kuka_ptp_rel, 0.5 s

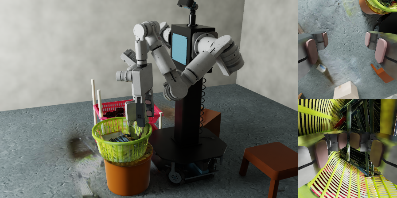R joints -39 107 27 -51 39 93 -33, 369 18 347, -4 -1 -100, 100 -1 -4, 13. L joints -144 -81 114 -107 -54 149 -14, 459 415 673, -5 1 -100, -69 -73 3, 102. Camera 901 1675 1273, -32 -88 -34, -94 34 0

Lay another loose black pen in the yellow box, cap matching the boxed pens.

R: PTP_REL {A1 7.93, A2 -0.30, A3 1.93, A4 -2.50, A5 3.75, A6 5.78, A7 -10.08}
R: GRIP(12.9)
